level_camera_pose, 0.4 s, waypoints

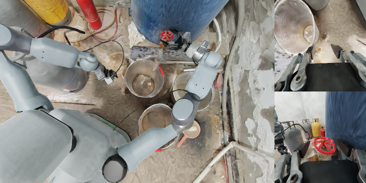R 165 676 468, -77 14 62, 63 0 78, 88. L -173 936 266, 32 94 -7, -82 24 -52, 55. Camera 1325, 0 98 18, 100 0 0
R541669367423514562563500578088 L457734317532594493418524448055

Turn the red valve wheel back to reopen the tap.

R545663362453514587588500548090 L457734316532594493418523447056
